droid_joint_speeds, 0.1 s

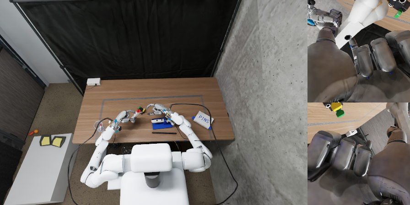R joints -47 -30 -25 -91 -9 24 18, 508 29 174, -10 86 -49, -99 -15 -6, 41, tips -65 -137 234, -61 -188 234, -30 -144 134, -9 -147 131, 10 -154 122. L joints 70 41 5 -97 -1 -31 -12, 465 140 182, 7 -91 -40, 100 7 1, 25, tips -61 150 223, -60 187 225, -30 153 127, -9 155 123, 10 161 115. Camera -190 -2 1392, 54 -2 -84, -5 -100 -1

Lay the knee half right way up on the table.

[0.28, -0.19, -0.10, -0.08, -0.35, -0.19, 0.23, 0.54, 0.000, 0.000, 0.000, 0.000, 0.000, 0.000, 0.000, 0.000, 0.000, 0.000, 0.000, 0.000, 0.000, 0.000, 0.000, 0.27, 0.30, -0.25, -0.43, 0.36, 0.42, 0.01, 1.00, 0.000, 0.000, 0.000, 0.000, 0.000, 0.000, 0.000, 0.000, 0.000, 0.000, 0.000, 0.000, 0.000, 0.000, 0.000]
